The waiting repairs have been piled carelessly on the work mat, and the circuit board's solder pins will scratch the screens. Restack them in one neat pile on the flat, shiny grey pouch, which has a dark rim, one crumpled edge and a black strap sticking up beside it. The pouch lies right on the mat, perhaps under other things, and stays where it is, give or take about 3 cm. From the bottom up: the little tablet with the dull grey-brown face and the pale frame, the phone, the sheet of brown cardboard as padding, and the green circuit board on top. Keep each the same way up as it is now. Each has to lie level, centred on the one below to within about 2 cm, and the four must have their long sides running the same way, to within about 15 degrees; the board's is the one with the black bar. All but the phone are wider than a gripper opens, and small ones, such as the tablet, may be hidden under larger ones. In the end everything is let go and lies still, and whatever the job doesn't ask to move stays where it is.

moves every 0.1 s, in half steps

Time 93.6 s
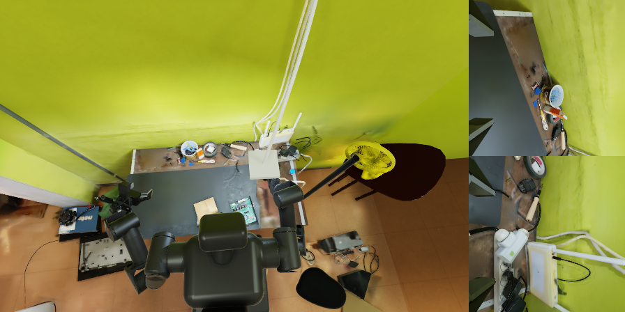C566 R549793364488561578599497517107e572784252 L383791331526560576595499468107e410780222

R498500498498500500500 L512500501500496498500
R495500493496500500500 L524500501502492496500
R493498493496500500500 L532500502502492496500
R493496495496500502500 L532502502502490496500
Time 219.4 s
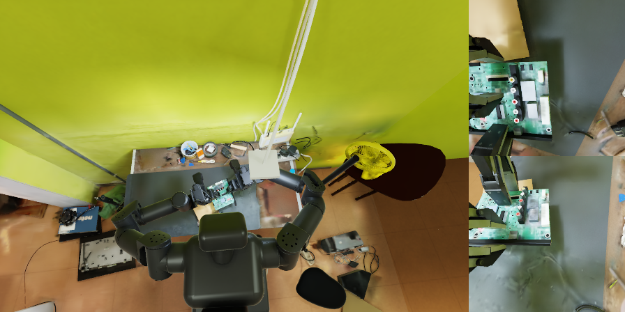C566 R498813326461591486585541532025e591741304 L477816317530595511588468534047e385756271

R474492479498496504500 L490488485502498496500
R474494479498496502500 L492490485502498496500
R473492475498496502500 L490490483502496498500
R471492474500494502500 L486490480
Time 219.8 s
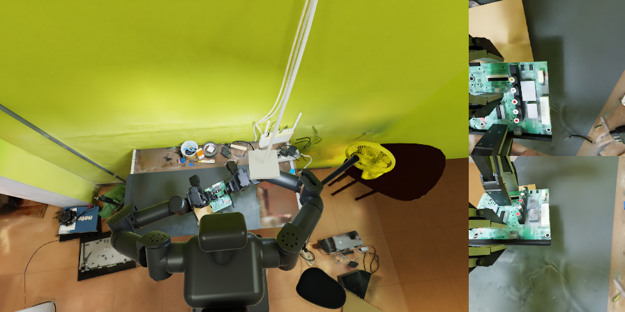C566 R495812323462591485585541534025e589742305 L474815314530595512587467536047e381754268

R471492472500494502500 L487488478500498498500
R471494472498494502500 L486488480500496498500
R471494472498494502500 L486488480502496496500
R471494474 L486490480502496496500
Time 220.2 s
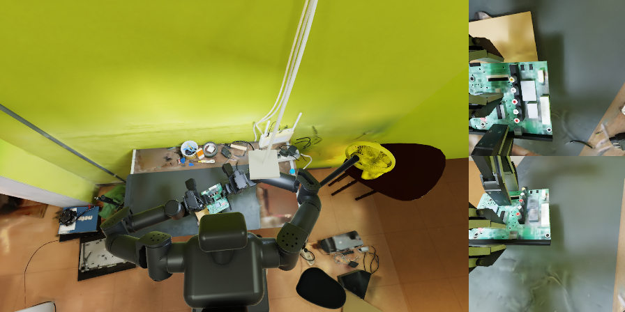C566 R490811319462591484583541537025e587742306 L469814309530595513586467539047e377751263

R477494477 L492490485
R477496477498496502500 L492492485502498498500
R475496475498494502500 L490492483
R471498472498494502500 L487494478502496498500
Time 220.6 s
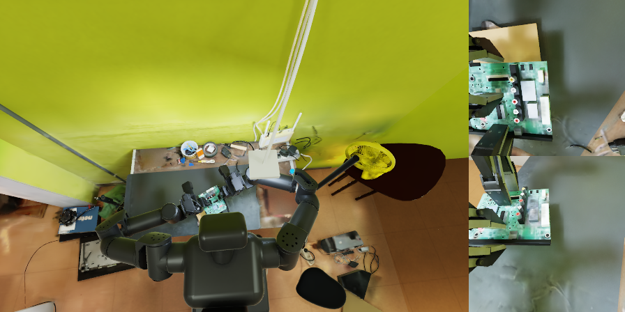C566 R487810316463591483583541539025e585744307 L466813306530595514585467541047e374748260

R473498471e484518498 L489494478
R474498469498496502500e486520498 L489496476500498498500
R471498470498494504500 L487494478502496498500
R471496472500494504500 L486494480
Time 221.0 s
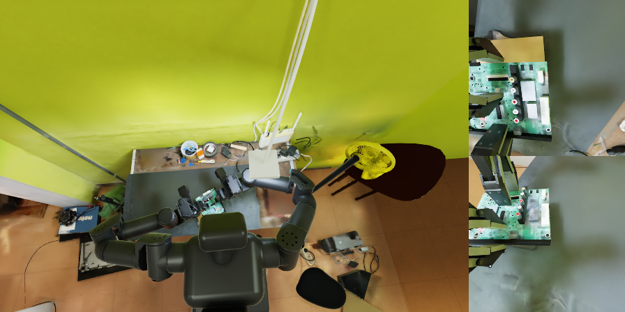C566 R483810312463591482581541541025e582746307 L462813301529595515584467543047e371744256

R481498477 L494494485
R481504477498496502500 L496500485500498498500
R479508475 L492504485
R475510473498496502500 L490506481502498496500
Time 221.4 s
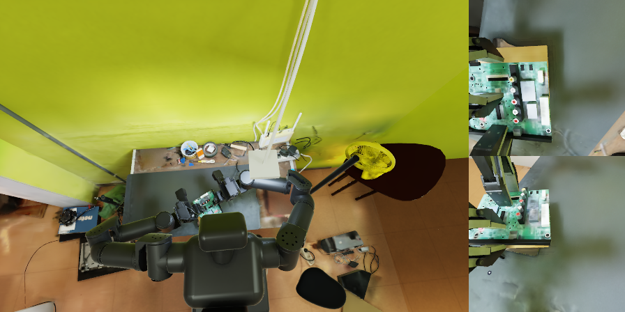C566 R479811309463591481581542542025e580747307 L459814298529595515583468545047e369741253

R475510471498494502500 L491504479502498496500
R479508475 L494502483
R484514480 L497508490502498498500
R486522482 L499516492
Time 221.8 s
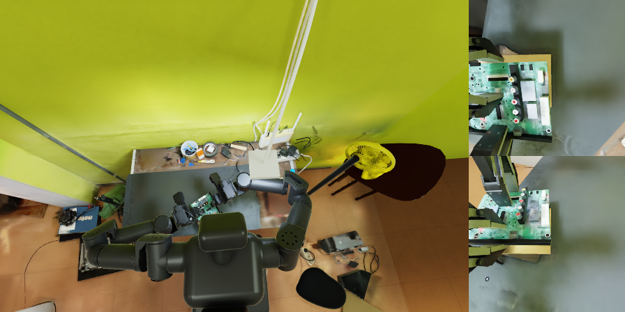C566 R477814306464591481580541544025e577749307 L457817294529594516582467547047e368738250

R484526480498496502500 L497520490
R484524482 L497518492
R490522487 L502516496502500498500
R494520487 L506516499
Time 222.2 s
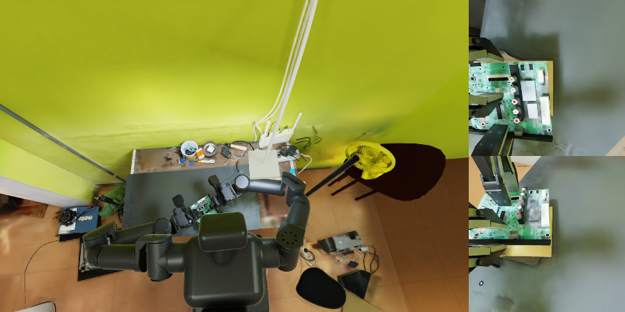C566 R475818304464591480579541545025e575751307 L456821292529595516582467547047e368738249

R495520489 L508516501
R495518491 L508514503
R495516491 L508512503
R495514491 L508510503
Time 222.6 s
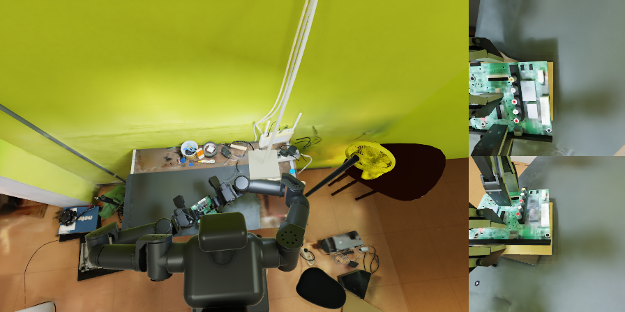C566 R475822304464591480579541545025e575753306 L456825292529595516582467547047e369740249

R495512491 L508508503
R495510491 L508506503
R495510491 L508506503
R495510491 L510506503
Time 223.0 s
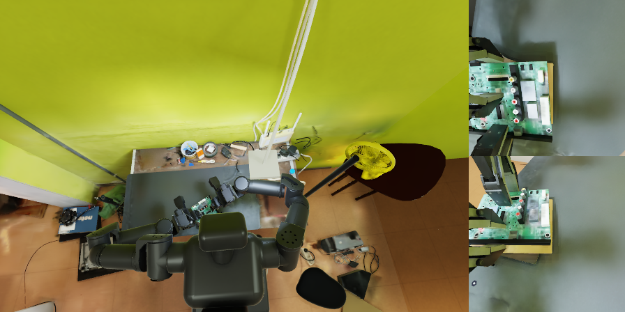C566 R476824304464591480579541545025e575753306 L456827292529595516582467547047e369742249

R497510494 L510506503
R497510494 L510504503
R495510493 L508504503
R495506493 L508502503
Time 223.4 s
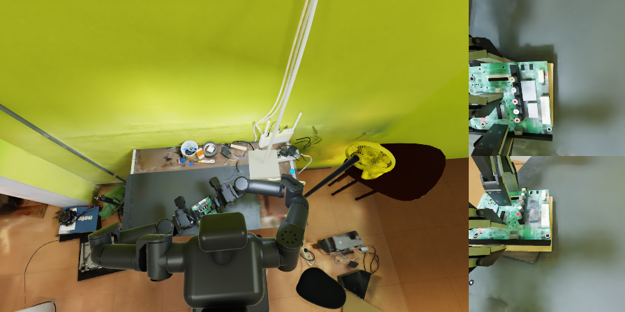C566 R476826304464591480579542545025e574754305 L456829292529594516582467547047e370743249

R495506491 L508502503
R495508491 L507504505
R497510492 L507506505
R495504491498498502510 L508502503502500498511
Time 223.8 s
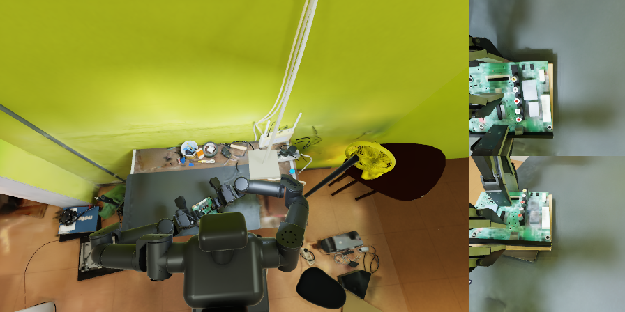C566 R476827304463591480579542545026e574754305 L457830292529594516582467547049e370744249

R495500491498498500510e497510494 L508496503502500498511
R497498494498498500520e497510494 L506496503502500498520
R500498500500500500515 L502498502502500500514
R503500504500502500509 L498500502500500500509
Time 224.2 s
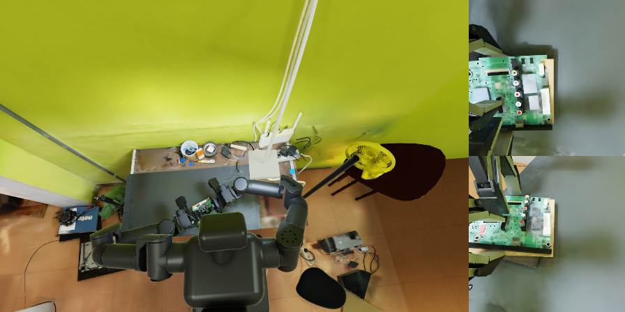C566 R475826303463590478578543546046e574755304 L458830293530594517581465547069e371744249

R504502502
R506504503
R503504504
R505504505
R505504505
R503504504
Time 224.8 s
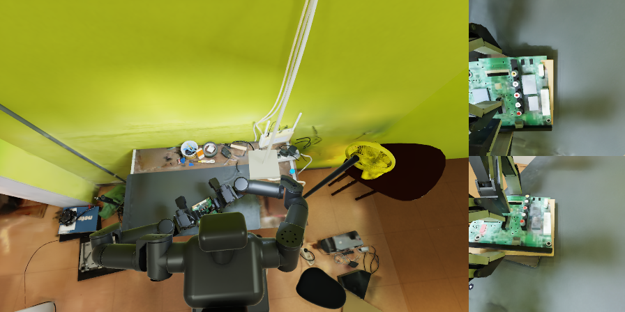C566 R475826303463590478578543545047e574755304 L458830293530594517581466547070e370744249

R502504502
R502502502
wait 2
R502488502 L500488500
R504478502 L498476498
R502468502 L498468500
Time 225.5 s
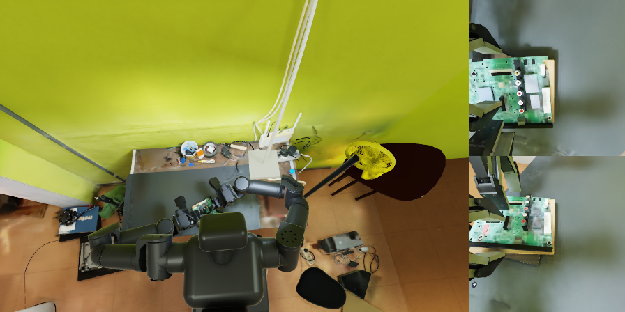C566 R476824303463590478579543545047e575755304 L457827292530594516581466547070e370742249

R502466502 L498468500
R502466504 L498468502
R502468504 L498470500
R502468502 L496470502
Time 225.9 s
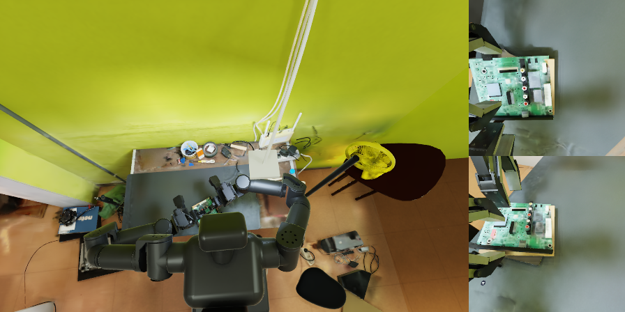C566 R476818304463590478579543545047e576753305 L457821292530594516581466547070e368738248

R502470502 L498472500
R503472504502500500521 L494472499502498502513
R507470507502500500521 L492472497502498500513
R509470505500498500514 L491470495500500500509
